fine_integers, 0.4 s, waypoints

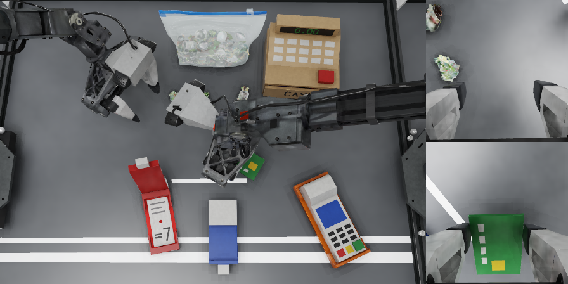R 48 -45 50, 3 1 -100, 85 -52 2, 45. L 140 120 75, -28 -45 -85, -86 51 2, 61. Camera -158 -16 826, 28 1 -96, 0 -100 -1
4827,-4501,4978,27310,15375,533,4499,14019,12045,7451,13084,-22801,3521,6123

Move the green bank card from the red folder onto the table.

4747,-3996,3714,27054,15492,-829,0,14201,11853,7673,13139,-22857,3731,6152
